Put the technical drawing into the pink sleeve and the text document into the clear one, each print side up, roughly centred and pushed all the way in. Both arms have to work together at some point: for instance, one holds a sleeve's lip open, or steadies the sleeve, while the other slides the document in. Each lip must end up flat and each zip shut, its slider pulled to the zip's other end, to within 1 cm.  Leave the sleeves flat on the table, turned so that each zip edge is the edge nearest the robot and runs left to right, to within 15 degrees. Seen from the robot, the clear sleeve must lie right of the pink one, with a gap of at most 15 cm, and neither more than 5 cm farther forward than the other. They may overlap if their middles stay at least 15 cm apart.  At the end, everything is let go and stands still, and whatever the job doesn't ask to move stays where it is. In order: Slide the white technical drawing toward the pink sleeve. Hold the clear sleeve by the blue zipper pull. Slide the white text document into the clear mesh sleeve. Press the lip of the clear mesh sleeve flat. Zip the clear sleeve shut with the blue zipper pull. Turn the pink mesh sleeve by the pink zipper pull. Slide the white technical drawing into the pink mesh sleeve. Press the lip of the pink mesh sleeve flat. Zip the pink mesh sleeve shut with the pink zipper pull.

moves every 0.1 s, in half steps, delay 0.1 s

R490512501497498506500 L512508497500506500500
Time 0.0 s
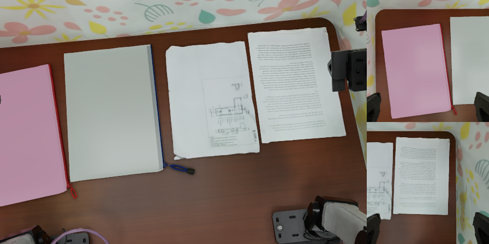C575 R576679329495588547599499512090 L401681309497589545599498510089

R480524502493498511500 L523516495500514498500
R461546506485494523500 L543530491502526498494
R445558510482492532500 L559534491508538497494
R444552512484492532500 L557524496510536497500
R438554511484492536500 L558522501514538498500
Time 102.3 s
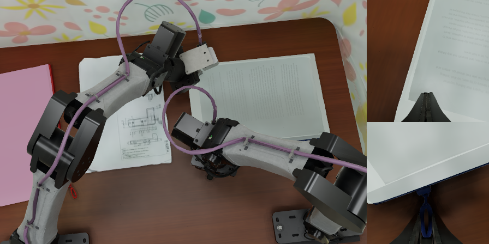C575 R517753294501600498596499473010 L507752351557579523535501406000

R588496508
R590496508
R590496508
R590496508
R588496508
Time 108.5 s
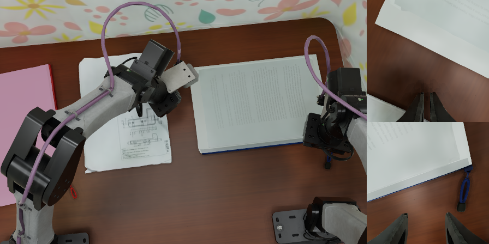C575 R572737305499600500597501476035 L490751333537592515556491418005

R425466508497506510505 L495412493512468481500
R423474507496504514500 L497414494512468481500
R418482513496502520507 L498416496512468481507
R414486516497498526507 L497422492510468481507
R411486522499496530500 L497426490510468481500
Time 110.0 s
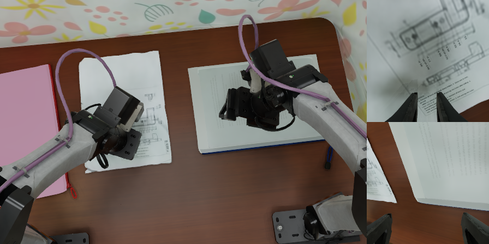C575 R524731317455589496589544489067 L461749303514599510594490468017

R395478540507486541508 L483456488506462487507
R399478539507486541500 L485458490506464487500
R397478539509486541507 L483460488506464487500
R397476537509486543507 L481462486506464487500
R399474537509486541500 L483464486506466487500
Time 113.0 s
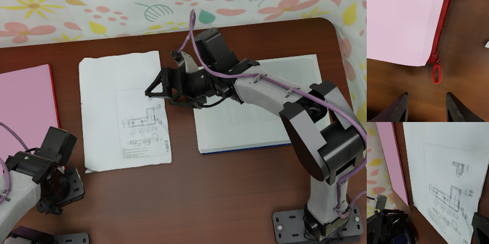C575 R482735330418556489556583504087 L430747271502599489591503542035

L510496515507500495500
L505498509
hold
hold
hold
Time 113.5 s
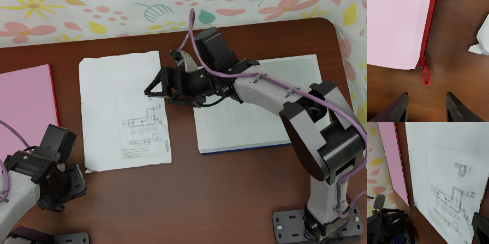C575 R482735331418556489556583505087 L431747273504600492591499542035

hold
L498506496
L499512492
L499522488
L500530482
L500530484
L499526490
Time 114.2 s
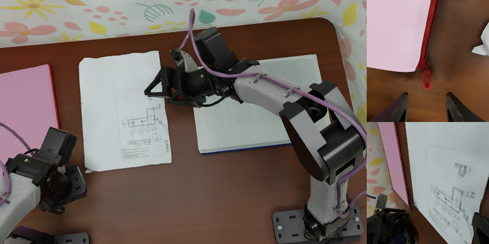C575 R482735331418556489556583506087 L431749272505600493591499542035

L498526496
L496524496
L494526495
L494524497
L494522495
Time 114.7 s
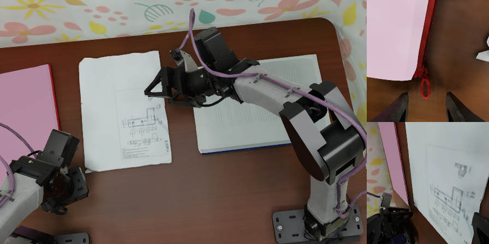C575 R482735331418556489556583506087 L432752273505600494591498542035

L495516493
L495514491
L495512489
L493512487494500503500
L493510487494500503500
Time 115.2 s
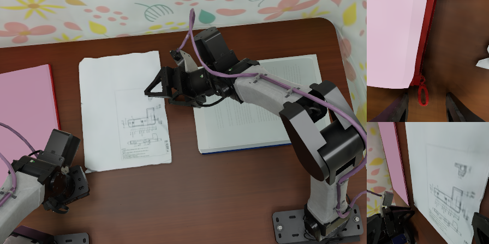C575 R482735330418556489556583506087 L432754273505600495591498542035

L493510487494500503500
L495508489
L495508489
L495508489
L495508489
L495508489496500502464
L495508489496500502464
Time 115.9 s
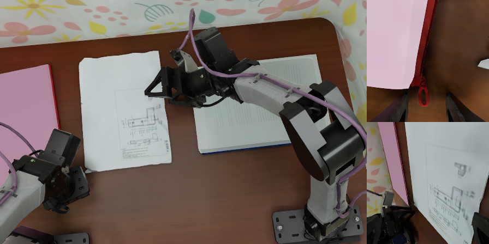C575 R482735330418556489556583505087 L431754273504600494591499542025

L499506492496500500485
L501504492496502500492
L499502492496502500492
L499502494498502500492
L499504494
L499502494
L499502494
L499504492
L499504492
L499504494
L499504492
L499504492
L499498492
L499492494496502502492
L504484496
L511476505498506502492
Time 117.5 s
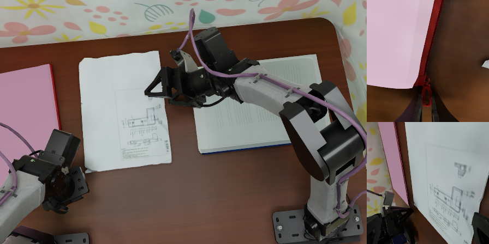C575 R482735330418556489556583505087 L431754273504600493591499542008

L519476512498508502492
L520482516500508502492
L519488512498506502492
L517492512498506502492
L516490516
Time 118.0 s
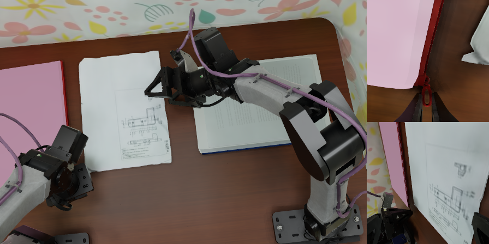C575 R482735330418556489556583505087 L434752274503600492593500537008

L513490513502504500492
L513494513
L513498513502504500492
L511498513
L509496513
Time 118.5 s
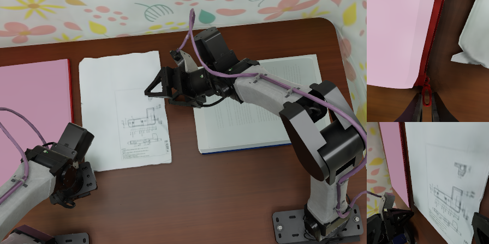C575 R482735330418556489556583505087 L436753275502599490594501534008

L508492515
L507492513
L507492513
L507492511
L505494509
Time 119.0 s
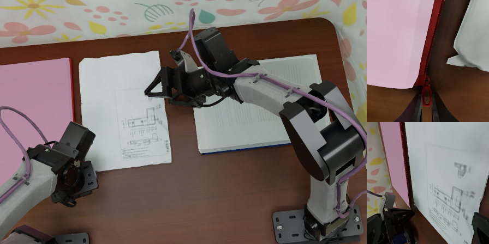C575 R482735330418556489556583505087 L436752276503600491594500534008

L502496504
hold
hold
R500506500 L498502498
R498512500 L498504498
R496526500 L498510498
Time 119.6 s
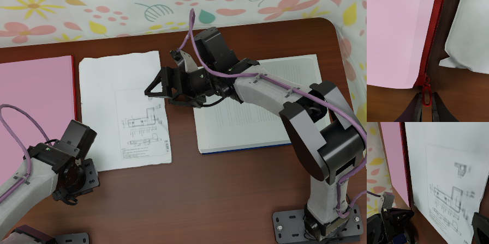C575 R482735330418556489556583505087 L437752277503600492594500534008

R496536500 L498512498
R496536498 L498512500
R498534496 L498510498
R500532496 L496510496
R503534494 L496510496
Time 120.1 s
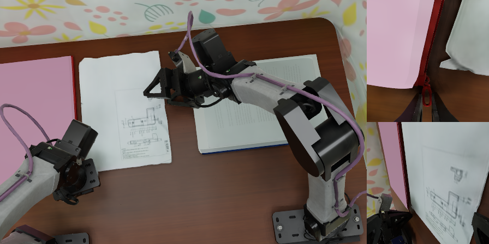C575 R481738331417555489555583507087 L437753277503600491594500534008

R505538492 L495508493
R505538492 L495508493
R505534492 L495508493
R505532492 L495506493
R505530492 L496504498
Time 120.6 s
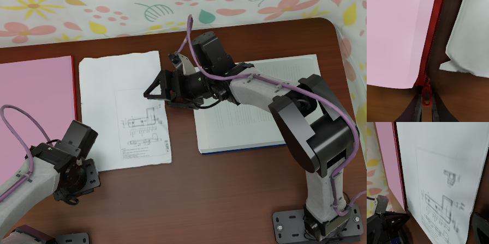C575 R481741331417555489555583507087 L437753277503600492594500534008

R505526492
R505524492
R505520492
R505520491
R505522491
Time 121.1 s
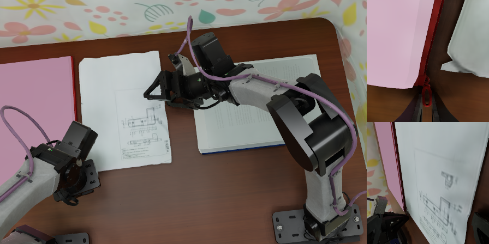C575 R481742331417555489555583507087 L437754277503600492594500534008

R505522491
R505518492
R502510496
R504510496
R505510494
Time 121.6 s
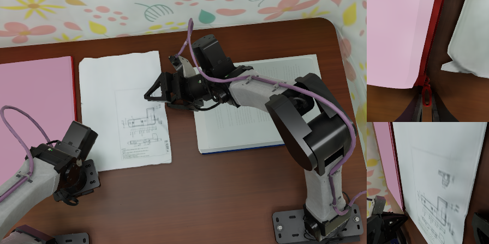C575 R481743331417555489554584507087 L437754277503600492594500534008

R505510494
R504510496
R500510496
R498510496
R491510493
R483508492
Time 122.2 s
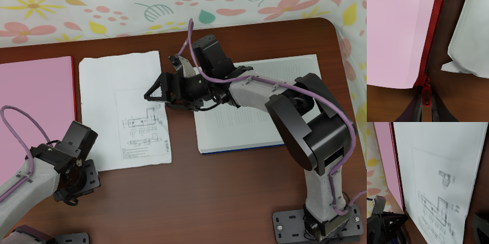C575 R481743331417554489554584507087 L437754277503600492594500534008

R475508493498498496500
R470508495
R466508496
R464508496497502494500
R462508496496502496500
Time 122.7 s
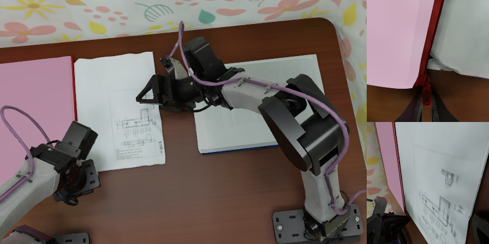C575 R475743329417554488554584508087 L437754277503600492594500534008

R460508496496504496500
R460508496496504496500
R460508497496504496500
R458508497498504496500
R460508497498504496500
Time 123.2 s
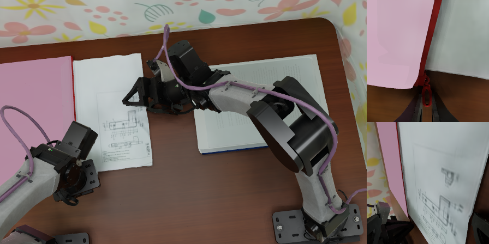C575 R467743328417554488554584508087 L437754277502600492594500534008

R460508497498504496500
R460510499496504496500
R460510499496504496500
R460510497496502496500
R462510496497502494500
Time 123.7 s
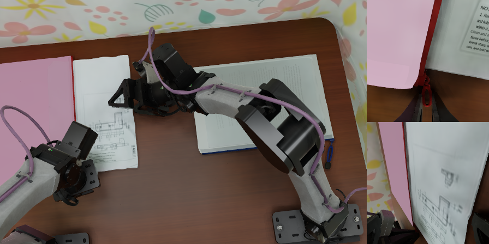C575 R459743327417554488554584508087 L437754277502600492594501534008

R466510496497502494500
R474510497497504494500
R480510498497504494500
R484510500497504494500
R482510500496502496500
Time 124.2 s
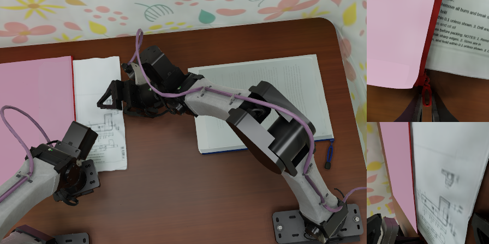C575 R453743326417555489554584508087 L437754277502600492594500534008

R482510500
R484510498
R486510498499502494500
R492510497499502494500
R496510500499502494500
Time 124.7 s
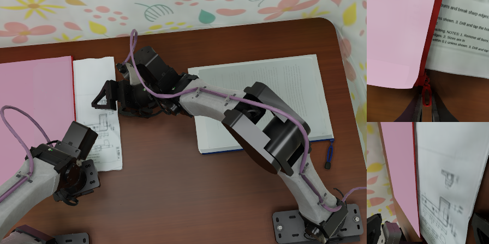C575 R450743326417555489554584508087 L437754277502600492594500534008

R498510500496502496500
R498510500
R498510500
R500510500
R502510498
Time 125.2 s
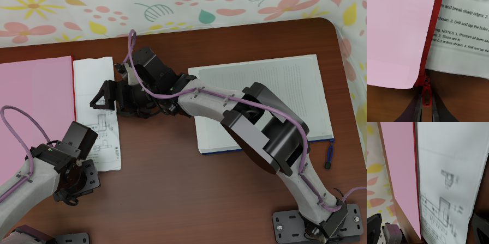C575 R449743326417555489554584507087 L437754277502600492594500534008

R502510498
R502510498
R498510498
R492508497
R482508496
R473508493
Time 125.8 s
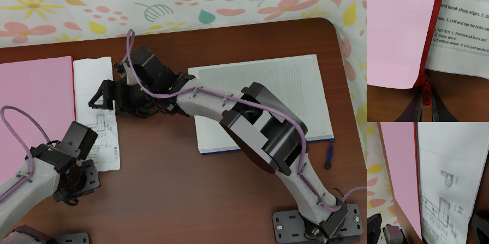C575 R448743326417555489554584507087 L437754277503600492594500534008

R469508492
R466506494
R466506496
R468506496
R468506498496510498500
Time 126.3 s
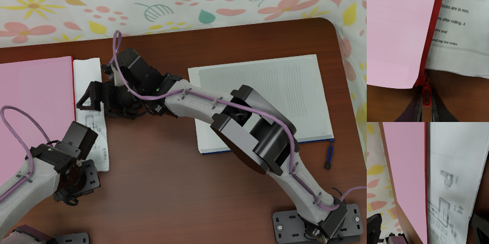C575 R440743325417555488554584507087 L437754277503600492594500534008

R468506500494518499500
R467506506490530501500
R465504510487540505500
R464504514485546504500
R466504518485550506500
